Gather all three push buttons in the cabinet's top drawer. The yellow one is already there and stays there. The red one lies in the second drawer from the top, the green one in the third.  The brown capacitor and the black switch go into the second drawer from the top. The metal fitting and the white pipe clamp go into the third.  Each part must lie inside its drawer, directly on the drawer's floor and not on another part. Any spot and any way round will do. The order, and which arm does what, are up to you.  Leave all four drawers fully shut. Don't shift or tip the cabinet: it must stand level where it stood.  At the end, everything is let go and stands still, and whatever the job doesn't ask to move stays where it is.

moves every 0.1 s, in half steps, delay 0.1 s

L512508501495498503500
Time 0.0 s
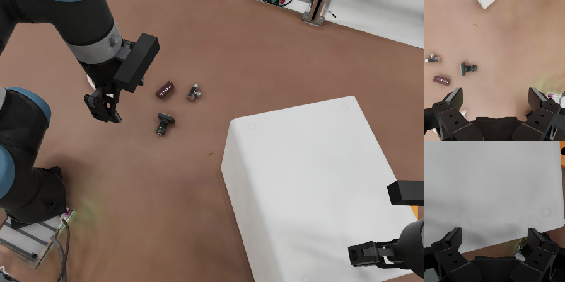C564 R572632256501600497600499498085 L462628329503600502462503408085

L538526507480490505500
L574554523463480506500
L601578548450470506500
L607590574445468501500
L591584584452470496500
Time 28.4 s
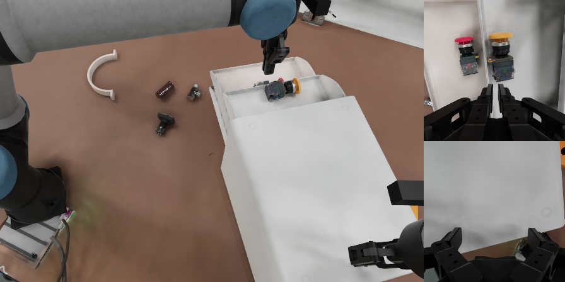C564 R572631256501600497600499498085 L536635355498595470513470405005

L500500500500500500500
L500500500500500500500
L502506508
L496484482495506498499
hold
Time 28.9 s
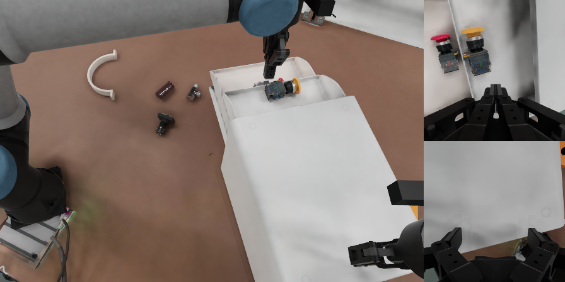C564 R572631256501600497600499498085 L535631349497593465508465407001

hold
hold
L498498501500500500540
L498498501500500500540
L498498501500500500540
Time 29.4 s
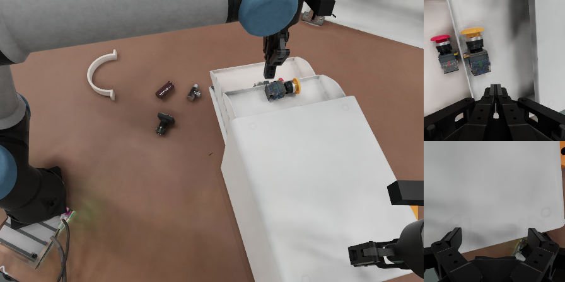C564 R572631256501600497600499498085 L535631349498593465508465407007

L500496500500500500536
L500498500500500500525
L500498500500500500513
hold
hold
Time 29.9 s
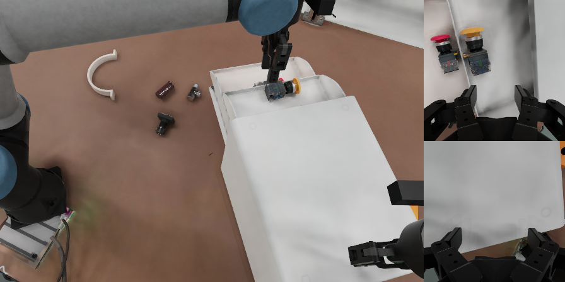C564 R572631256501600497600499498085 L535630349498593465507465407050

hold
L496518524504494498500
L487558577512480497500
L474594624519466493500
L469586615517468494500
L480546562510482498500
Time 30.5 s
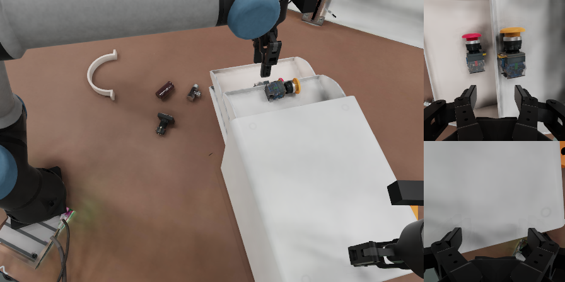C564 R572631256501600497600499498085 L531643366506596473521473406050

L492512517
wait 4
L502510499
L501518497
L501524497
L500526496
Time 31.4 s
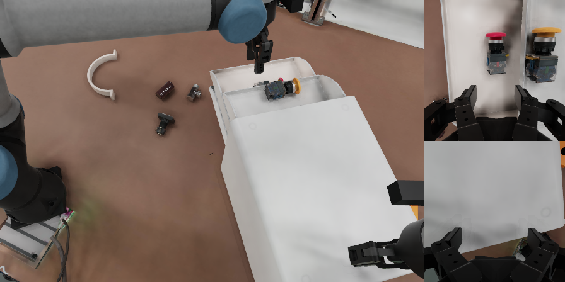C564 R572631256501600497600499498085 L530647368506597475524474406050

L502526495
L503526492
L505526487
L505524482
L506518475
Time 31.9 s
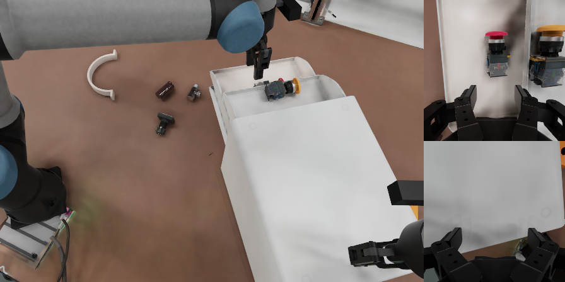C564 R572631256501600497600499498085 L531651367507597475524474406050

L507512472
L508506470
L507504472
L506502475
L501494497
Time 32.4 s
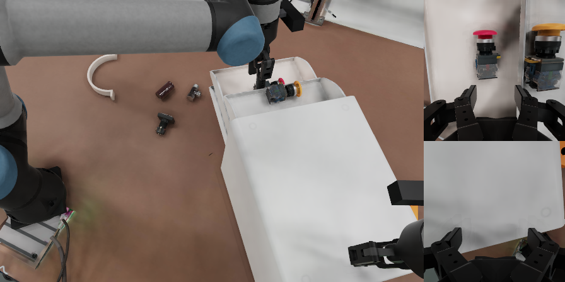C564 R572631256501600497600499498085 L532652361506597475524474406050

L497484517
L493474532500500500492
L492474535500500500492
L496484524500500500492
L499494512
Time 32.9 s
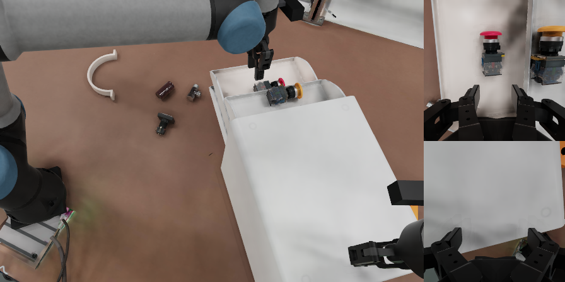C564 R572631256501600497600499498085 L531648366506597475524474406042

hold
hold
L532520507495500498500
L590554518485498496500
L611570522482498495500
L572550513488498499500
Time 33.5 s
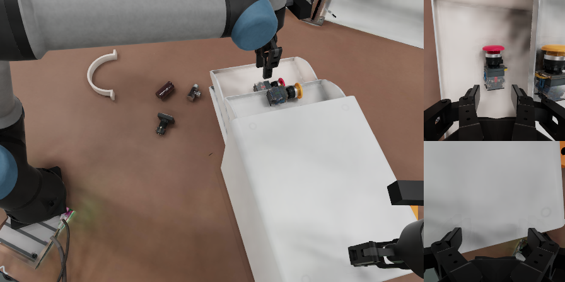C564 R572631256501600497600499498085 L540653369508595470524469408042

L521518503
hold
hold
hold
L501512497
L503522492
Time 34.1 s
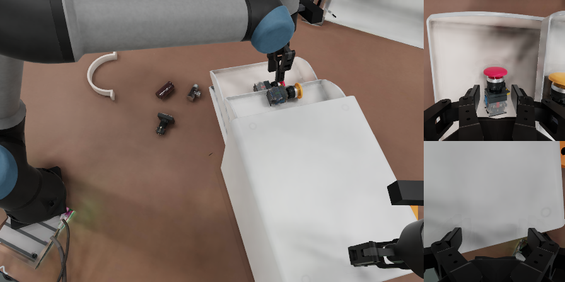C564 R572631256501600497600499498085 L546657370508594467524466409042

L504532489
L502522490
L502524490
L501526488500498500500
L504534485
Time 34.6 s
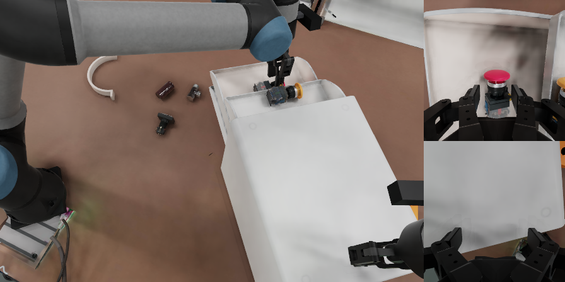C564 R572631256501600497600499498085 L546662369509594467524466409042

L500524487
L500512491498500501460
L499504494498500501460
L500500496500500500460
L500498496500500500473
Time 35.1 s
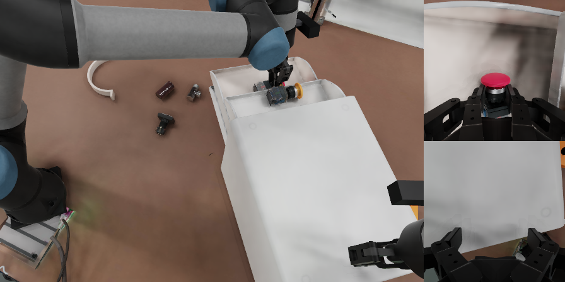C564 R572631256501600497600499498085 L546665367509594467525466410026

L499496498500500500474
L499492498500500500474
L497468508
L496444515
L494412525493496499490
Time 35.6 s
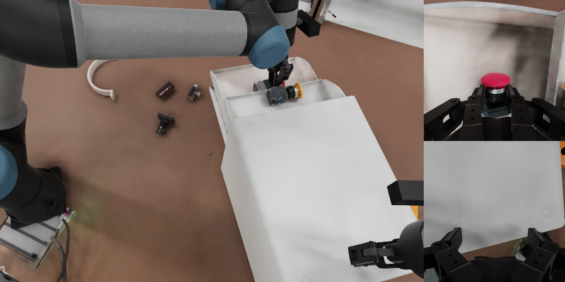C564 R572631256501600497600499498085 L546661368509594467525466409026

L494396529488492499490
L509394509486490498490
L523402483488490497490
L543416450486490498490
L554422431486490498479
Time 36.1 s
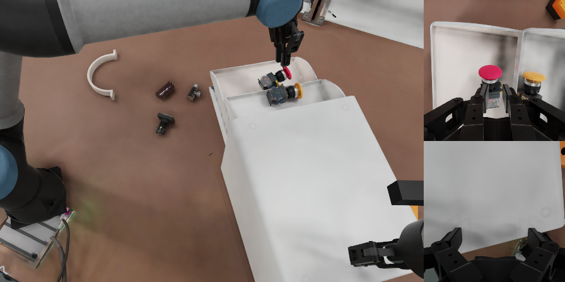C564 R572631256501600497600499498085 L549640368513590459531457415009

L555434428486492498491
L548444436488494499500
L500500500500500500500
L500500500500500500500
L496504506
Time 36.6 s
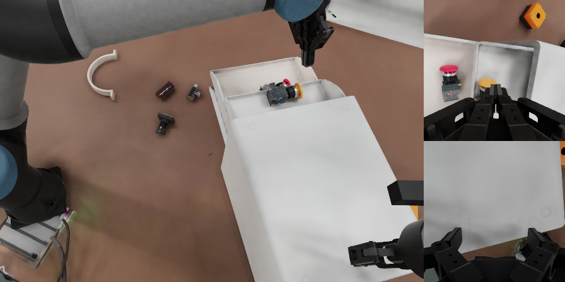C564 R572631256501600497600499498085 L555634360515588455534453419001

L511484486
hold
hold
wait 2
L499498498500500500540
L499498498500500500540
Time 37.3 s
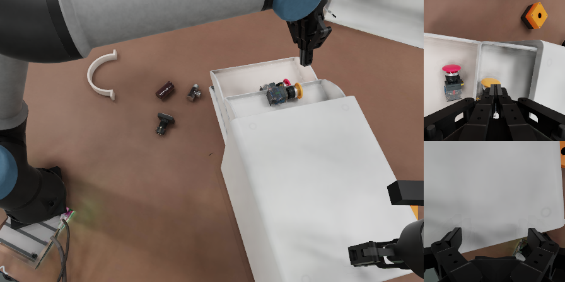C564 R572631256501600497600499498085 L556632359515587454534451419001

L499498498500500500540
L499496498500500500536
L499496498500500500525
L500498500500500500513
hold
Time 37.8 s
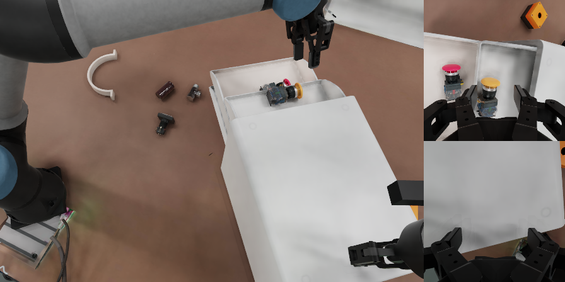C564 R572631256501600497600499498085 L556631359515587454534451419050

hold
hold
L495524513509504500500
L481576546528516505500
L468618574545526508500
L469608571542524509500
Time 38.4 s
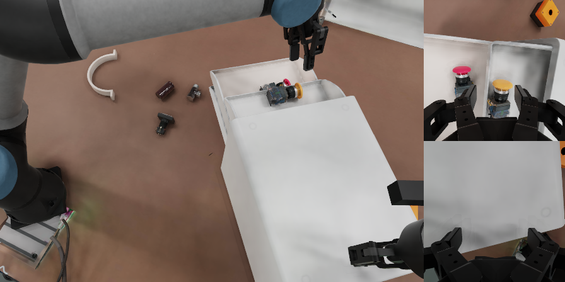C564 R572631256501600497600499498085 L553642365510594466528465411050

L484560536522512505500
L496520511505504502500
L500508500
L500506500
L500506500
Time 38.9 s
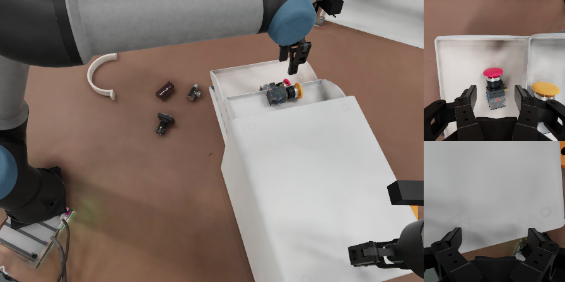C564 R572631256501600497600499498085 L551649370506597475523474406050

L500506500
L500506500
L500504500
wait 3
L499510498
L500516496
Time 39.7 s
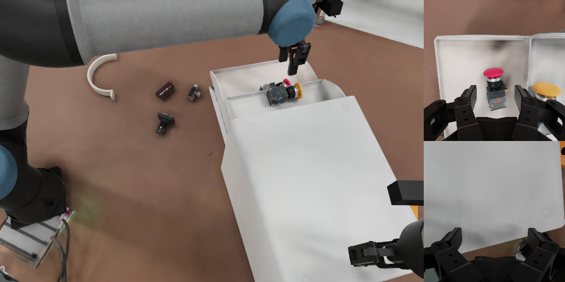C564 R572631256501600497600499498085 L551649370506597475523474406050

L502520490
L505518487
L506512480
L507506477
L506502475
